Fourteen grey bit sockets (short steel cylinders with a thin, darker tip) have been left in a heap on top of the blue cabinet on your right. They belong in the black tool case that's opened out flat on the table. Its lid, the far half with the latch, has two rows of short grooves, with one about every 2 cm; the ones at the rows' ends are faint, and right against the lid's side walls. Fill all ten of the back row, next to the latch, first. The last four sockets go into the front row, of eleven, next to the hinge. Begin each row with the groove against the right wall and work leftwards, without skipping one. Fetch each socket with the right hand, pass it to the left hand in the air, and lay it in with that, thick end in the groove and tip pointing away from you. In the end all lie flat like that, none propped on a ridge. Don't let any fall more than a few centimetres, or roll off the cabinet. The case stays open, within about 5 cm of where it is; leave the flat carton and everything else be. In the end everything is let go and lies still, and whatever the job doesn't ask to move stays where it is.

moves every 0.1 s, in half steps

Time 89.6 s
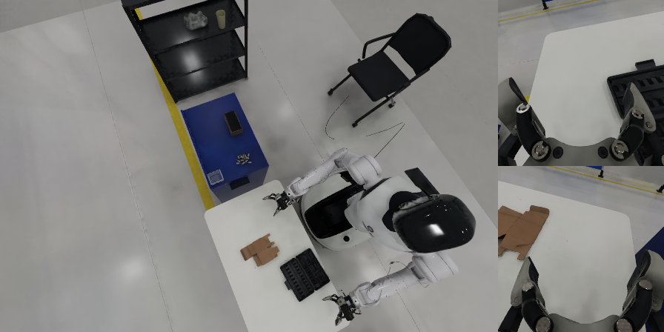C573 R533843288419518445442482580115e650812363 L614842148410519462464515592115e740811207

R492484520500506494460 L484506516496508493460
R484468541499514485460 L469512534490518484460
R478454554499516484460 L463512540489524480460
R480458553501516483460 L464508538490522482460
R477460556501518483460 L464506536488522483471
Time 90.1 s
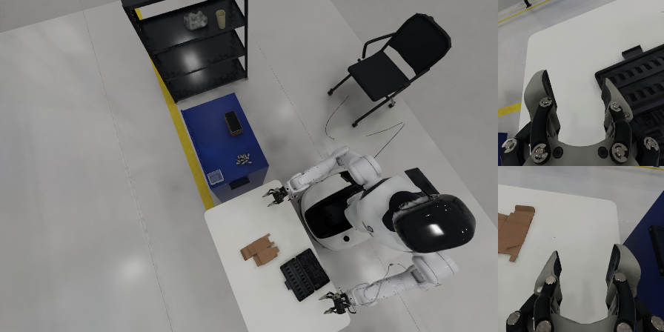C573 R529837298416529454449489585060e651811365 L608845155408528472479525595059e738810202

R479462556500520481460 L464508538487524481485
R478464558500520481469 L467506534487524481500
R475464557500520481483 L469506534488522483500
R473466558500520481494 L469506532488522483500
R473468558500520481500 L469508532489522480500
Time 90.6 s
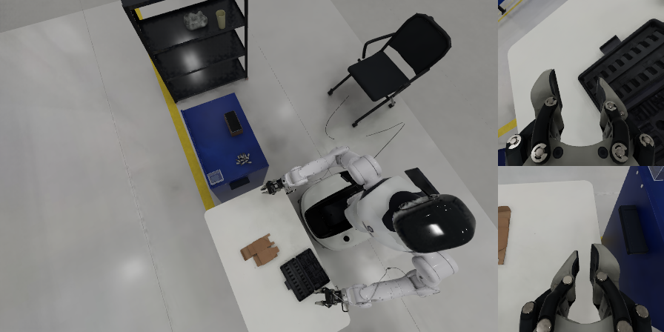C573 R524831314417547471466498594014e647810366 L599848165411543489506536593045e732810193

R472470560500522481500 L470508529489522480500
R472472560499522479500 L470508529488522483500
R471474558499520479500 L472508529488522483500
R471476563499522479500 L472510529487522481500
R471480563499522479500 L471508527487522481500
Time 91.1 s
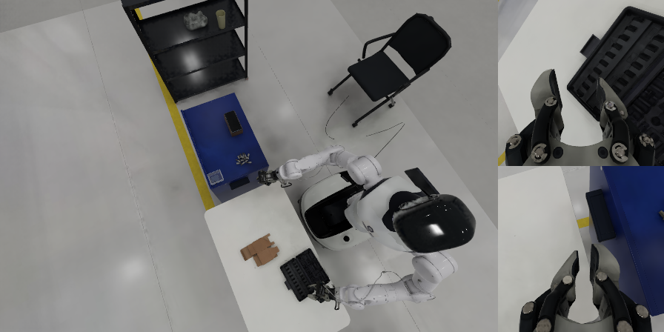C573 R518826330424564486485504599014e635808367 L592851173418557501530542585045e723809186

R471482563499522479500 L471508527487522481500
R471484565501522478500 L471508527487522481500
R471486565501522478500 L470508529490522482500
R471486565499522479500 L469508532490522482500
R471490565499522479500 L469508532490522482500
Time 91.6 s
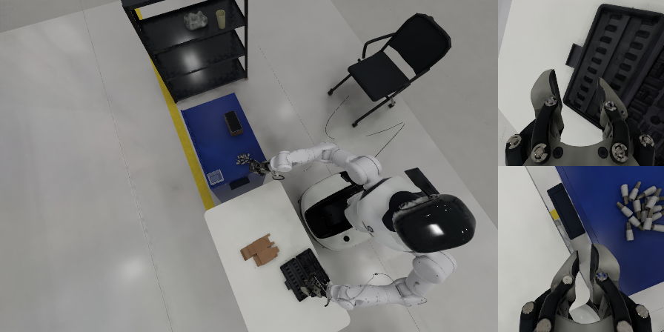C573 R513824346438578500505505600014e622802370 L586854180430571509553543573045e710809182

R471492565500520481500e448442533 L467508532490522482500
R473492562500520481500e450432538 L466508531487522481500
R475494563502518482500 L467508532488520483500
R479498551501514485500 L472506529491518486500e444478479
R484498541500510487500e472454518 L478506522494514489500e453472474
